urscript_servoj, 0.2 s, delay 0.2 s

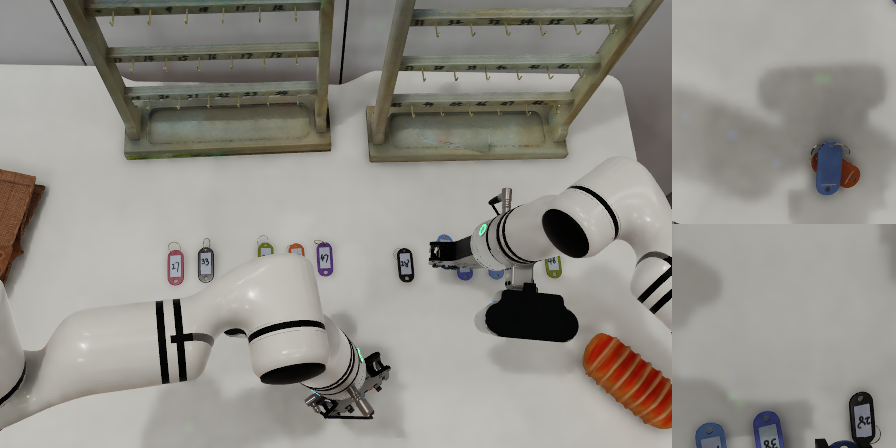R joints 45 91 -125 -69 63 67 -140, 406 -184 65, 18 17 -97, 6 98 18, 21. L joints -68 -113 143 75 -65 -66 245, 236 -62 87, -6 -24 -97, 57 -80 16, 36. Camera 151 3 866, 36 -5 -93, -2 -100 4
servoj([0.7793, 1.5848, -2.1866, -1.2043, 1.1002, 1.1627, -2.4474]) # right
rq_move(170) # right
servoj([-1.1924, -1.9721, 2.4910, 1.3148, -1.1338, -1.1525, 4.2709]) # left
rq_move(106) # left

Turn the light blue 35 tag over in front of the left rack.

servoj([0.8593, 1.6475, -2.2900, -1.2200, 0.9435, 1.2079, -2.3337]) # right
rq_move(190) # right
servoj([-1.3663, -2.0511, 2.5250, 1.1300, -1.2271, -1.1860, 4.3021]) # left
rq_move(105) # left
